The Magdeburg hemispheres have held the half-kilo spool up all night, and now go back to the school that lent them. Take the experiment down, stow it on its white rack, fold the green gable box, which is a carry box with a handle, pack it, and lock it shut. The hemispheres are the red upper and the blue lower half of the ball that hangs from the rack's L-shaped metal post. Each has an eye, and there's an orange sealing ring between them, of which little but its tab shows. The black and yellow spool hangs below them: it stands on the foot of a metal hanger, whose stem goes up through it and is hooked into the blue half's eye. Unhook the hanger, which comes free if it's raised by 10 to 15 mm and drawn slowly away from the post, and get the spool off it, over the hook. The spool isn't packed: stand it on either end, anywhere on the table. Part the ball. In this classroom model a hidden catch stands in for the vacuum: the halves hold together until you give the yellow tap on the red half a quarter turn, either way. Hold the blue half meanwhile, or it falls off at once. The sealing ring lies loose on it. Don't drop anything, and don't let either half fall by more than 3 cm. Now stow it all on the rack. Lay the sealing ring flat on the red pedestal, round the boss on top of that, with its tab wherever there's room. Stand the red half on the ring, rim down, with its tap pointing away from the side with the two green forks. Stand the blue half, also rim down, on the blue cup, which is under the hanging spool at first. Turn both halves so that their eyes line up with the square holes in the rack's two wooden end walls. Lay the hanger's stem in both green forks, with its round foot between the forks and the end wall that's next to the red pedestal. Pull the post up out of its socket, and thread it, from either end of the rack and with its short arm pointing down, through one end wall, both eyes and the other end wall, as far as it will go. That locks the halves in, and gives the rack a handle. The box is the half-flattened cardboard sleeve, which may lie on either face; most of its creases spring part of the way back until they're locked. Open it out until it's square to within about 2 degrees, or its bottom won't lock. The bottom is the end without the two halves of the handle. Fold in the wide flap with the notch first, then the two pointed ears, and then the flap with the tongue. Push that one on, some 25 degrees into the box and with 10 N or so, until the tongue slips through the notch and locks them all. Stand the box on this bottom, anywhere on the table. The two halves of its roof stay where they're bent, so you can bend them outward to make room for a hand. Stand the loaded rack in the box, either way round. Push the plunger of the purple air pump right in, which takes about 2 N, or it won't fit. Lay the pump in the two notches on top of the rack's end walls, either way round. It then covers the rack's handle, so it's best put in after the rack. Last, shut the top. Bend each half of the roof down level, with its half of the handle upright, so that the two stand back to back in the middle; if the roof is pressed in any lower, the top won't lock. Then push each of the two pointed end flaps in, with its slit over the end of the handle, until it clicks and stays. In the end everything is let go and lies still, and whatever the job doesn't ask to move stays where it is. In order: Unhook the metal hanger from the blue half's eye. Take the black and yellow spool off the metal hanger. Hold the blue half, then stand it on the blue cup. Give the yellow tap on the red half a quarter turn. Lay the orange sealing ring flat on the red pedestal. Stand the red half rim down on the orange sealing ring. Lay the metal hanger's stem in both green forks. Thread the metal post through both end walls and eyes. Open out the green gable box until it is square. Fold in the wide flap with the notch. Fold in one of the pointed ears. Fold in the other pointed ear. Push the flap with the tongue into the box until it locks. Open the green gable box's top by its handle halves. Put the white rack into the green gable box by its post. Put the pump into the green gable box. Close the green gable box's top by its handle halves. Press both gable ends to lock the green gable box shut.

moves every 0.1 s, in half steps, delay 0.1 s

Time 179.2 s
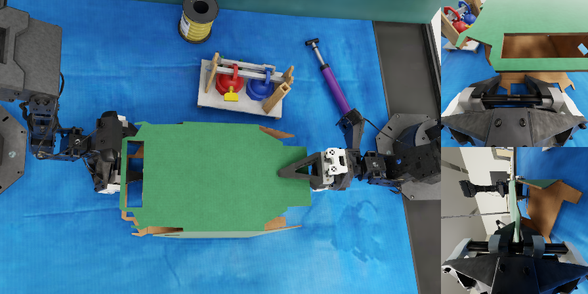C568 R566690303402520497520598502002 L507721313589546503502501400055

L494520502500500510500
L494520502500500508500
L492520502500500508500
L482504501500498510500
L474486501499498512500
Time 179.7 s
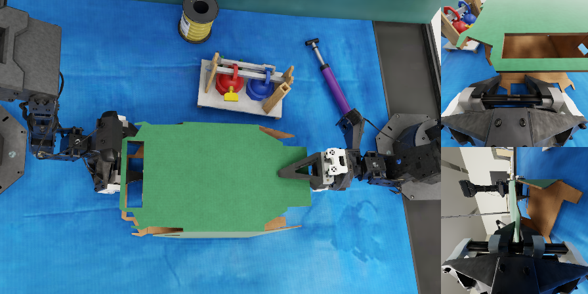C568 R567690303402520497520598502002 L507721313589546503502501400055

L463470484500500508494
R500496502 L464456468500500500494
R498496502 L461444434498500490491
R498496502 L452442412499498484494
R500496502 L447442397497498482491
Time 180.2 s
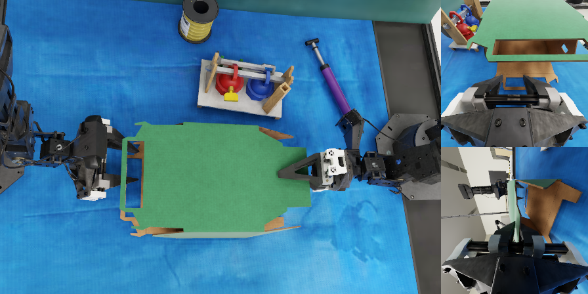C568 R567691303402521497521598502002 L497713304588547504503503400045

R500496502 L445440397495496480493
R500496502 L463450432471484483500
L480462463447476485500
L494472500430466489500
L496476502424470488500
